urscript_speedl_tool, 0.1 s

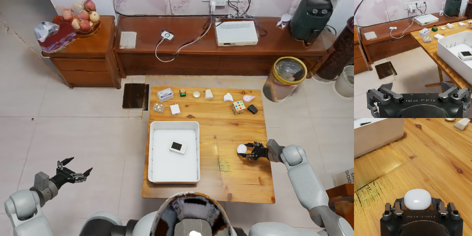R 362 1266 440, -53 76 37, 58 0 81, 59. L -405 1083 315, 37 61 70, 89 -2 -45, 102. Camera 1298, 1 90 44, 100 -1 0

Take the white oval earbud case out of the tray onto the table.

speedl(in_tool([-0.009, 0.004, 0.010, 0.00, 0.00, 0.00]), a=5) # right
rq_move(170) # right
speedl(in_tool([0.000, 0.000, 0.000, 0.00, 0.00, 0.00]), a=5) # left
rq_move(0) # left
